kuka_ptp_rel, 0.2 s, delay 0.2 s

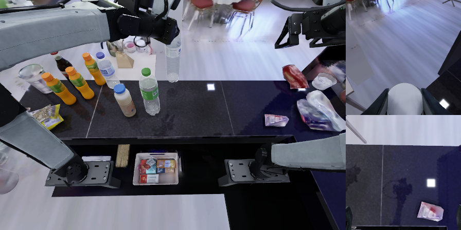R joints -12 76 99 -83 -7 -12, 276 -349 322, 49 1 -87, 3 -100 1, 98. L joints -38 98 85 -16 0 0, 410 -13 281, 70 -54 -47, -62 -79 -1, 29. Camera -88 0 554, 51 -2 -86, -2 -100 2

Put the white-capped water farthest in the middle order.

L: PTP_REL {A1 0.07, A2 -0.40, A3 -0.29, A4 0.89, A5 -0.04, A6 0.01}
L: GRIP(0.0)
